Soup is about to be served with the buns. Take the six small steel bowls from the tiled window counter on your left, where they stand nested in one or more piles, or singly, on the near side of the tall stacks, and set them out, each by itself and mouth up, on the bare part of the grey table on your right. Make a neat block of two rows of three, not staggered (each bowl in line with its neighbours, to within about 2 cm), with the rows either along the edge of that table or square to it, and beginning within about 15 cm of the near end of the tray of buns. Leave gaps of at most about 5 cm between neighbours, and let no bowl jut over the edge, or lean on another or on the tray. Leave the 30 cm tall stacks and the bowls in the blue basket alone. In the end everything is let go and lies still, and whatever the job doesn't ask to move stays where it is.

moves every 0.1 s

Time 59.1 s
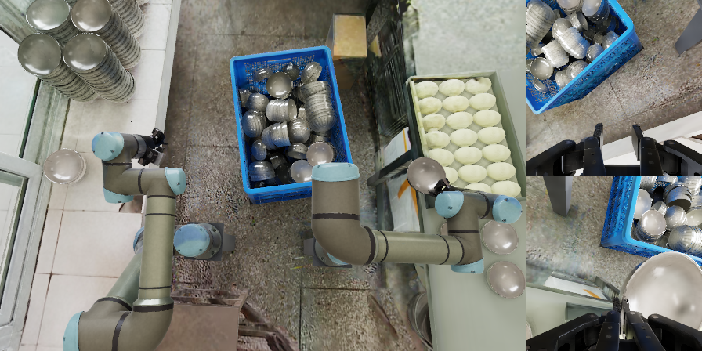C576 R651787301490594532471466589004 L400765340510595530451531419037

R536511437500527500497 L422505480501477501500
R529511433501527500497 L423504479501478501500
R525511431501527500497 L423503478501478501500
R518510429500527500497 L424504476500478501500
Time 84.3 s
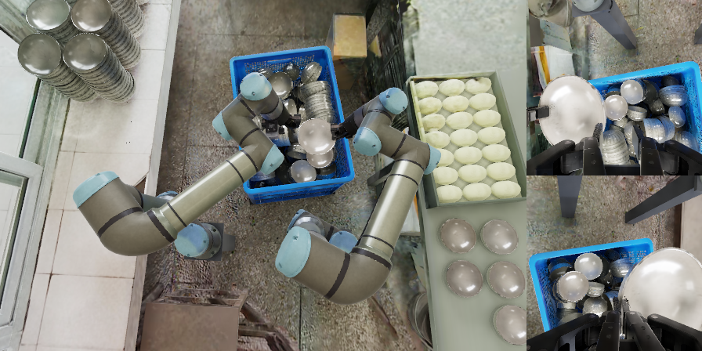C576 R558773351466594501406466505003 L516759352534594498406534504037

R549505488500505500497 L488463501501500500540
R556506484500508500497 L490470500500500500538
R566507478500515500497 L495484500500500500526
R569507475500518500497 L498492500500500499514
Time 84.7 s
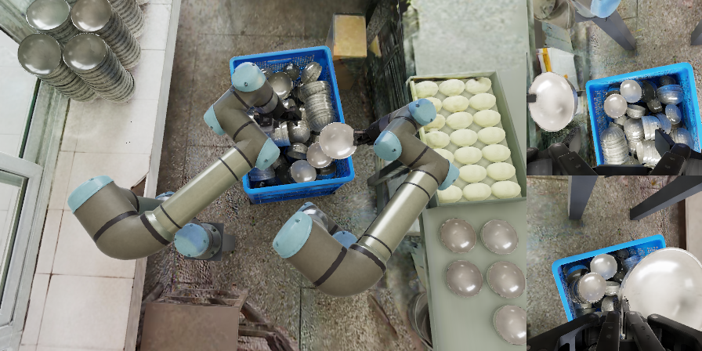C576 R582775344467594506407466517003 L512748353534594498406534504087

R572508472500521500497
R571508472500521500497
R572508472500521500497
R572508472500522500497
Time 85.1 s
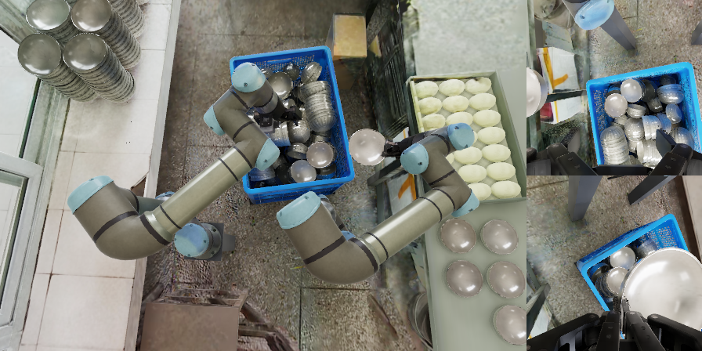C576 R608777334469594515415466541003 L512748353534594498406534504088

R573509472500522500497
R573508472500522500497
R572508471500522500497
R571508469501523500497
